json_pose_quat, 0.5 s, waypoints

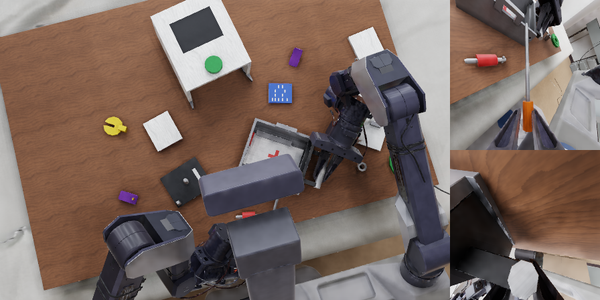R 206 -210 66, -64 60 -48, -56 -79 -25, 15. L 68 -18 94, -10 -67 -74, -43 -64 64, 14. Camera 136 39 1342, 15 -4 -99, -28 -96 0
{"right": {"position": [0.206, -0.210, 0.066], "rotation": [0.253, -0.837, 0.199, 0.442], "gripper": 0.015}, "left": {"position": [0.068, -0.018, 0.094], "rotation": [0.360, 0.906, -0.222, 0.033], "gripper": 0.014}}

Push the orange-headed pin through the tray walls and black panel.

{"right": {"position": [0.205, -0.210, 0.066], "rotation": [0.251, -0.837, 0.199, 0.443], "gripper": 0.000}, "left": {"position": [0.056, -0.035, 0.077], "rotation": [0.382, 0.896, -0.228, 0.016], "gripper": 0.000}}
